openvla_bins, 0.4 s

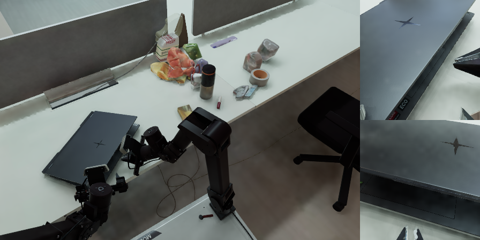R -224 156 934, -89 26 37, 6 -75 65, 7. L -277 211 836, -20 -37 91, 98 -16 15, 88. Camera 852, 0 -65 -76

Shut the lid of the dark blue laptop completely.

143 90 134 126 145 130 29 130 143 143 127 129 128 251
